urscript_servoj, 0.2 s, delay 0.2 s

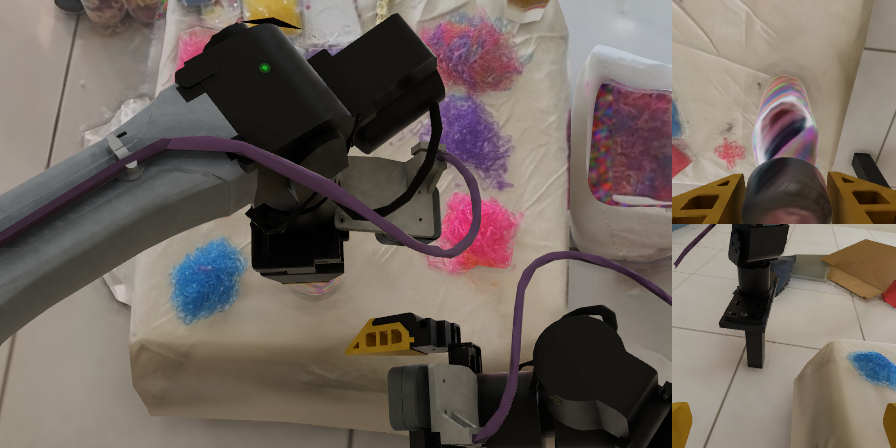R joints 57 66 13 34 -35 -17, 86 -3 346, -6 96 -28, 99 9 8, 92. L joints -50 103 94 -77 -1 35, 224 48 373, 4 -3 -100, -100 -8 -3, 38. Camera 1 3 1080, 31 3 -95, 6 -100 -1
servoj([0.9975, 1.1603, 0.2191, 0.5894, -0.6081, -0.2900]) # right
rq_move(3) # right
servoj([-0.8717, 1.8042, 1.6320, -1.3499, -0.0115, 0.6183]) # left
rq_move(150) # left

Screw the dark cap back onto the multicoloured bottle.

servoj([0.9868, 1.1596, 0.1993, 0.5754, -0.5780, -0.2942]) # right
rq_move(0) # right
servoj([-0.8559, 1.8428, 1.6369, -1.3960, 0.0015, 0.5993]) # left
rq_move(255) # left
